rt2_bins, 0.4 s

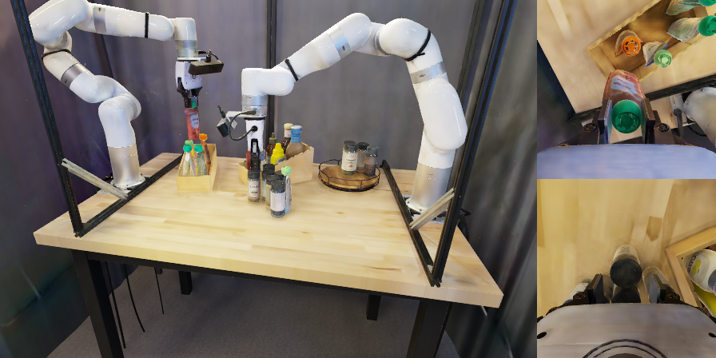R -51 25 137, 0 0 -100, 99 16 0, 58. L 181 334 290, 0 0 -100, -95 32 0, 30. Camera -1010 -186 502, 91 16 -39, 17 -98 0

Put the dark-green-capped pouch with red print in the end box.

0 127 131 127 127 128 130 85 129 127 122 128 128 128 255
